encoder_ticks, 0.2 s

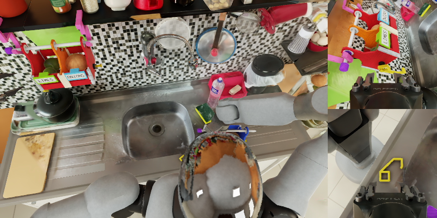R joints -115 -70 66 116 54 3 -43, 288 -50 165, -24 24 -94, 69 72 1, 50. L joints 0 36 16 -71 -61 -37 85, 293 631 590, 83 -40 -39, -48 -15 -86, 49. Camera -108 80 1127, 54 7 -84, 12 -99 0
742,1250,2798,3366,2664,2082,1554,50,2045,2452,2235,1246,1356,1623,3015,49

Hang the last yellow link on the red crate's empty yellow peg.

697,1222,2795,3370,2651,2062,1598,51,2045,2452,2235,1246,1356,1623,3015,49
